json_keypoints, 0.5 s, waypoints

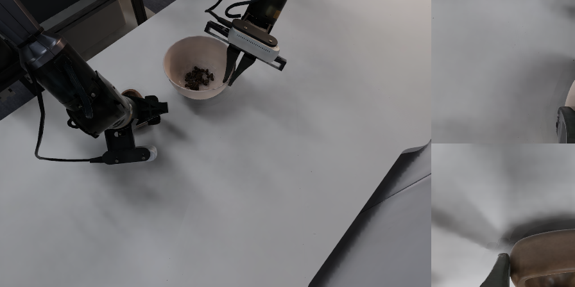R 257 -196 24, -40 33 -86, -66 -76 2, 76. L 372 -17 69, -2 -60 -80, -92 -30 24, 4. Camera 611 -330 545, -30 34 -89, 75 66 0
{"right": {"points": [304.8, -235.3, 126.8, 288.4, -160.0, 23.0, 225.5, -232.5, 24.8]}, "left": {"points": [373.7, 54.7, 165.8, 360.6, -20.4, 72.4, 383.1, -13.0, 66.5]}}

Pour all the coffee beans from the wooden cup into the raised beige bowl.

{"right": {"points": [304.8, -235.3, 126.8, 275.2, -175.3, 23.4, 238.8, -217.2, 24.4]}, "left": {"points": [370.9, 50.8, 158.1, 358.9, -23.2, 63.9, 377.3, -17.0, 58.8]}}
